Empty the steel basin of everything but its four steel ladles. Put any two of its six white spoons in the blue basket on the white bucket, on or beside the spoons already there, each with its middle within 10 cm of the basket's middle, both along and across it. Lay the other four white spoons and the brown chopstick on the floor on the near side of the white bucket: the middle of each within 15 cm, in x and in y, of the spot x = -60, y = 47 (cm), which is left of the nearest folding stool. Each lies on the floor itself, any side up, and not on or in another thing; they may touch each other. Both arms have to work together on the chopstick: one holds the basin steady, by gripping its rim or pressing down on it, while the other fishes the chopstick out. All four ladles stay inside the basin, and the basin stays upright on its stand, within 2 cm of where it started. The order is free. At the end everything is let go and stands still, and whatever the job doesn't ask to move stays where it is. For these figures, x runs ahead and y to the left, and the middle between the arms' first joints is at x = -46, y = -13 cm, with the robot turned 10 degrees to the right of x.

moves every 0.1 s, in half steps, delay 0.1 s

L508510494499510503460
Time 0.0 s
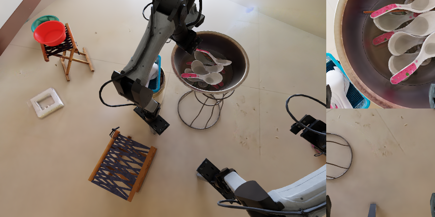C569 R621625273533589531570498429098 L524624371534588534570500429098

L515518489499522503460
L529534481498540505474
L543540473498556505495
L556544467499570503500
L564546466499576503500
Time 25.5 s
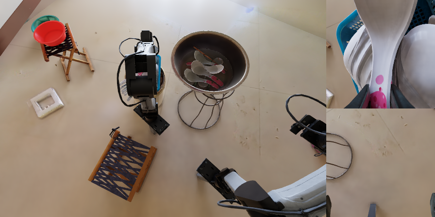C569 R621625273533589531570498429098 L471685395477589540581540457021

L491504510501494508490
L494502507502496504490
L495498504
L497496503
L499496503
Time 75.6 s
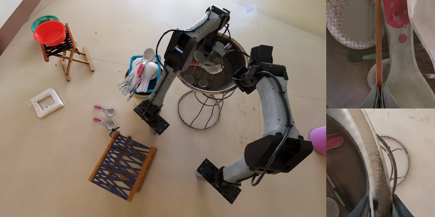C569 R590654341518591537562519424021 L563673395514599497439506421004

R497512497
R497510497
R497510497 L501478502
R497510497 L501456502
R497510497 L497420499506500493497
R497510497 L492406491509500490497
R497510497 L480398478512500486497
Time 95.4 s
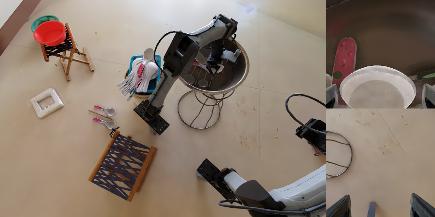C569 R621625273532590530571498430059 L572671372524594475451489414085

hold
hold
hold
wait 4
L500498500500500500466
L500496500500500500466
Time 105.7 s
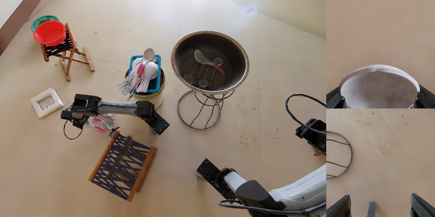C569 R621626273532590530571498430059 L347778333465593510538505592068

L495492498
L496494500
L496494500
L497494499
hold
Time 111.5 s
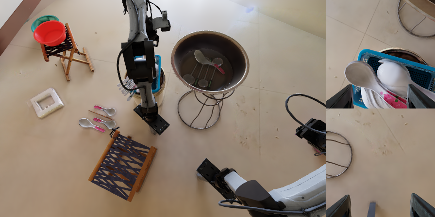C569 R621626273532590530571498430059 L498645399535592516513512402054

L667482463499554492500
L666492466497552493500
L667504469495550493500
L669514473491550495500
L656516474491546495500
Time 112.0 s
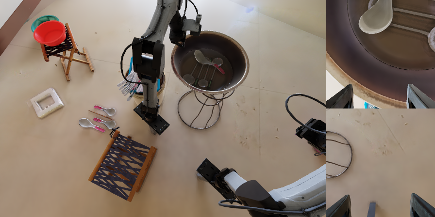C569 R621626273532590530571498430059 L533643392540592504474515405054

L645514477494544496500
L614514477492536497500
L591510478492530497500
L564510481490522498500
L549510481490518498500
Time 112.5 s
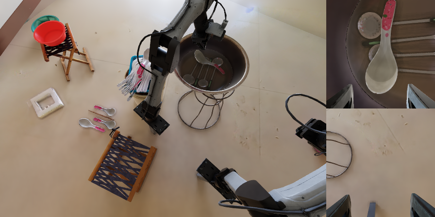C569 R621626273532590530571498430059 L555644391540591496453516413054

L531510482490512498500
L519510483490508498500
L512510486490506498500
L512510488490504498500
L512510488490504498500
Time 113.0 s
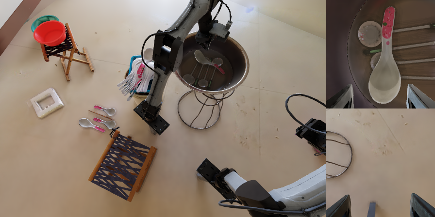C569 R621626273532590530571498430059 L558644390540591494450516415054

L512508488490504498500
L511508491493504499500
L508506494495502498500
L505502496
hold
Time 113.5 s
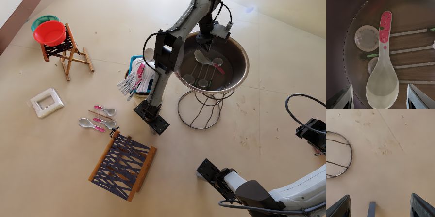C569 R621626273532590530571498430059 L559645389541591490449513415054

hold
hold
hold
L508522499503502512491
L520544496506502519491
L534582494511504536495
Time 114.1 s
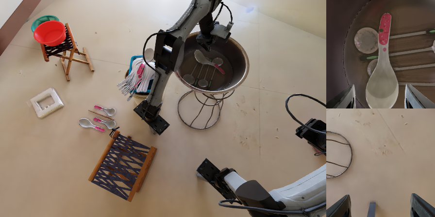C569 R621626273532590530571498430059 L561647387539591489447512416046

L542610497516504548500
L533622505513500546500
L519618514513496540500
L501592522512492528500
L493570525511490519500
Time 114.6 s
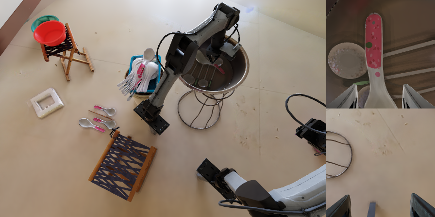C569 R621626273532590530571498430059 L570667383516598489439501421046

L494552522507492512500
L497544519507494510500
L496538515504494509500
L494534511504496509500
L493524509504496509500
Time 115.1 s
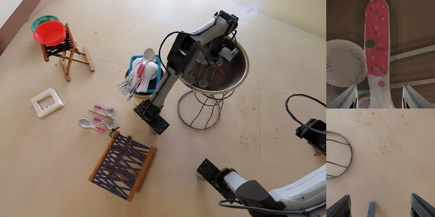C569 R621626273532590530571498430059 L570673385514599491441501419046

L492520508503496507500
L492516508503496507500
L492514508503496507500
L490514507503496507500
L490514507503496507500
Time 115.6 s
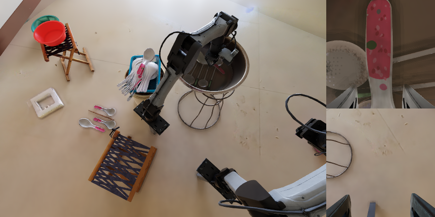C569 R621626273532590530571498430059 L570674385513599491441501419046

L492514506503498507500
L493508505
L497504503
hold
hold
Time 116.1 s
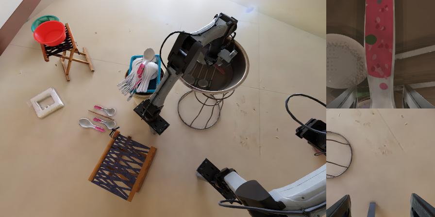C569 R621626273532590530571498430059 L569676386510599493442500418046

hold
hold
L502498499499500498462
L500498500499500498462
L502498499499500498481
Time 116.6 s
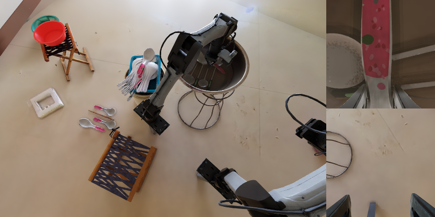C569 R621626273532590530571498430059 L569676386510599493442500418025

L502498499500500500484
L502498499500500500484
L500498500500500500484
L499474498
L499448498501500497490
L497406497508500488490
L489376490514500481490
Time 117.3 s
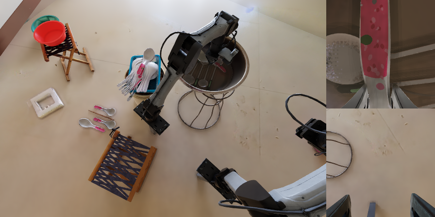C569 R621626273532590530571498430059 L570671387512599495442503418025

L481350482519500474490
L479314481528500464490
L482314484530500459490
L483332486529500461490
L490390491519500472490
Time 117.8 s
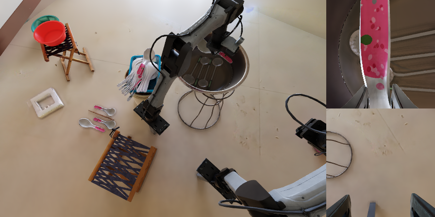C569 R621626273532590530571498430059 L566645384527596508444522420025

L496438495510500483490
L499470498505500491490
L500474500503500492490
L498474501503500492490
L498474501503500492490
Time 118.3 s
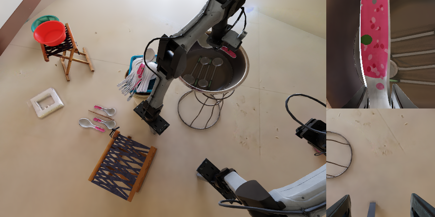C569 R621626273532590530571498430059 L566641383531595510445527421025

L500478500503500492490
L500480500504500494490
L498480501504500494490
L498482501504500494490
L499488503
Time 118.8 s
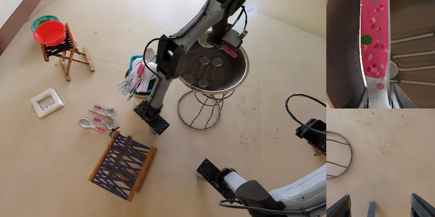C569 R621626273532590530571498430059 L566639382533594511445528421025

L502494504
L502502504
L503506503
L503506501
L501508502
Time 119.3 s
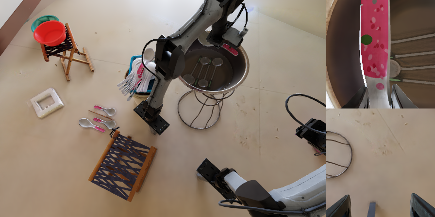C569 R621626273532590530571498430059 L566637383535593512446531421025

L501508502
L500508500
L500508500
L500508500
L500508500
L500508500
L500508500
L500506500
L500506500
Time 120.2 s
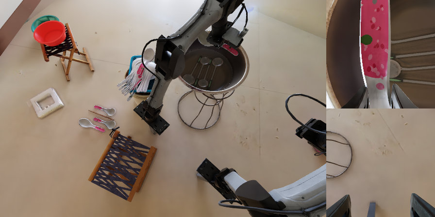C569 R621626273532590530571498430059 L566637383535593512446530421025

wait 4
L473502507499492503490
L447502514499484503490
L402498525498470501490
L369476530503460497490
L347460533506452493490
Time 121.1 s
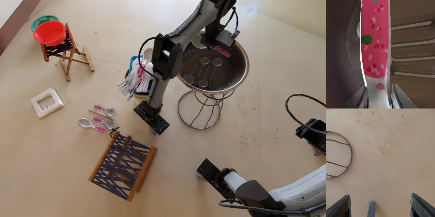C569 R621626273532590530571498430059 L553643386529595510454523414025

L343458535508448494490
L341474536505448496490
L343488535502448499490
L340496534502448499490
L343496531502448499490
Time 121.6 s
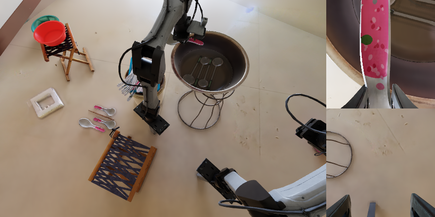C569 R621626273532590530571498430059 L519640395523595521489524403025

L344498526502450499490
L345500525504452498490
L347508518504454498490
L347514514504454498490
L349514504504456498490
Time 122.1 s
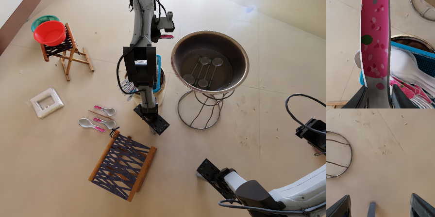C569 R621626273532590530571498430059 L488644399515596525524521405025

L349514498504454498490
L349518484504456498490
L352524475502454499490
L354528460500456500490
L356528453499454498490
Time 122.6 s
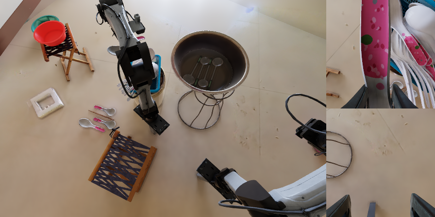C569 R621626273532590530571498430059 L451649395504596529559521422025

L359530441499454498490
L364534432498454496490
L372538420498454496490
L376538414501454497490
L381548412501454497490
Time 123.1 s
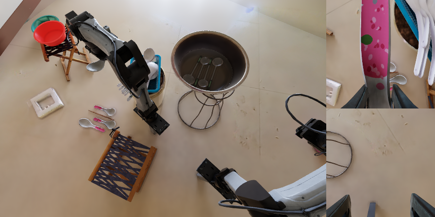C569 R621626273532590530571498430059 L422656378495596528584519449025

L384558413501454497490
L390572417501454497490
L392584420501454497490
L396592421501452497490
L395596423502450499490
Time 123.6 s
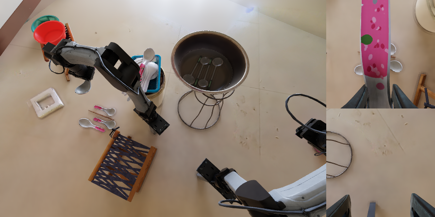C569 R621626273532590530571498430059 L400672358490597524597515479025

L400598419503448501490
L402600414501446502490
L407600405501444502490
L408598398501444502490
L415598389499444503490
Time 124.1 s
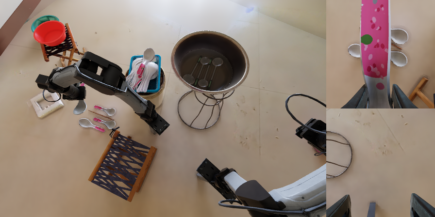C569 R621626273532590530571498430059 L383693339486597520598512514025

L420598384499444503490
L425602386497442503490
L427606390497440503490
L429616406498438505490
L432624418496438506490
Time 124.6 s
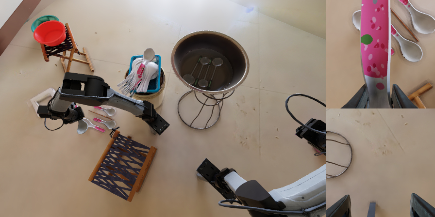C569 R621626273532590530571498430059 L374715319484597516589508546025

L443638439496436506490
L452648455496436506490
L461652471496438506490
L465654480497438508490
L465652485497444508490
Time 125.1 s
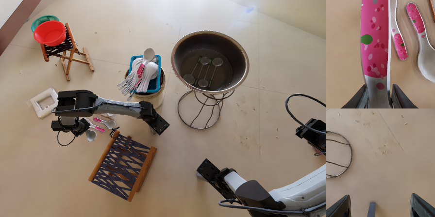C569 R621626273532590530571498430059 L371750310483598508564505576025

L467650488497448508490
L467630490495460509490
L473612492495468509490
L476580495494480507490
L478560499494486507490
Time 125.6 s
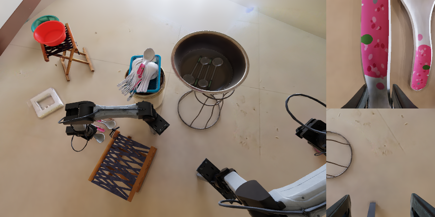C569 R621626273532590530571498430059 L369778308480598504545505589025

L480540500494490507490
L485532500495494504490
L489526500494496502490
L494522501494498501490
L496516500494498501490
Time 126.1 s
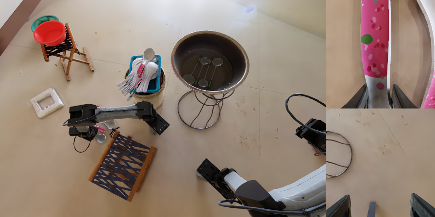C569 R621626273532590530571498430059 L367784308478597503542506590025

L498510501494498501490
L498508501
L498506501
L498508501
L500508500
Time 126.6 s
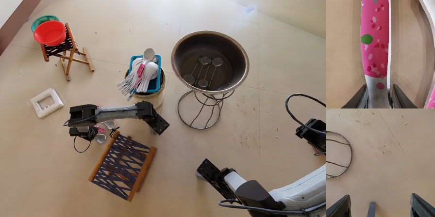C569 R621626273532590530571498430059 L367785308477597503542507591025

L500506500
L500504500
hold
hold
hold
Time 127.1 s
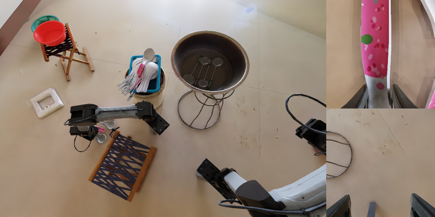C569 R621626273532590530571498430059 L367785308477597501541509591025

hold
hold
L503500501502500499521
L503500501502500499521
L502500499502500499517
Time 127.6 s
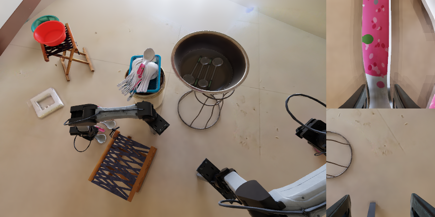C569 R621626273532590530571498430059 L367785308477597501541509591044

hold
hold
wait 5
L496478502
L492456501
L486428502
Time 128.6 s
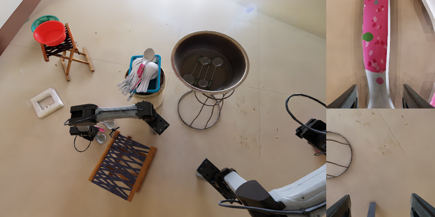C569 R621626273532590530571498430059 L368786308479598501541508591044

L472400501
L454366509501500508536
L449350518503498512536
L476346545505496511519
L501352574508496509500
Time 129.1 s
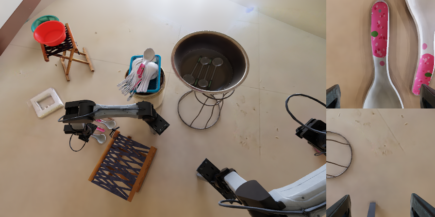C569 R621626273532590530571498430059 L366767309479598501540508591080

L521356595512496508500
L520358602515494509500
L514360594516490511500
L510364585514488512500
L509384570513488510500
